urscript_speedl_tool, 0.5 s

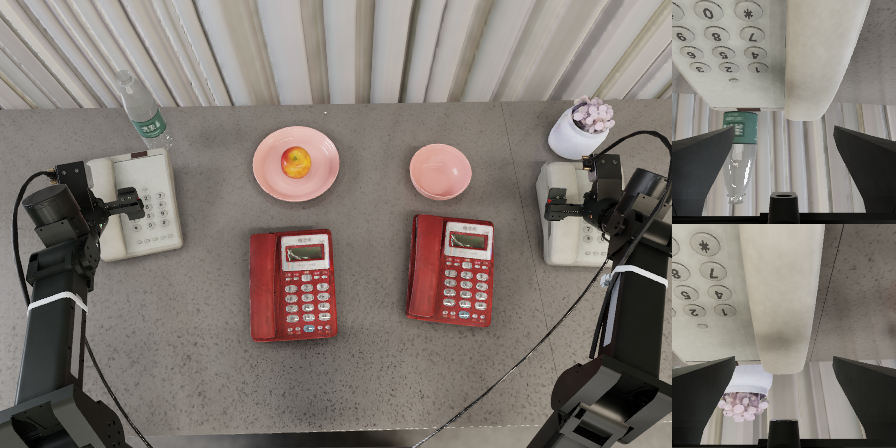R 465 787 392, 1 75 67, -100 -2 3, 84. L -432 772 383, -17 62 77, -98 0 -22, 84. Camera 892, 1 92 39, 100 -1 0

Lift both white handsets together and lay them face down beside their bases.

speedl(in_tool([0.000, -0.003, 0.001, 0.01, 0.01, 0.00]), a=5) # right
rq_move(0) # right
speedl(in_tool([-0.014, 0.041, 0.024, -0.02, 0.00, -0.02]), a=5) # left
rq_move(0) # left
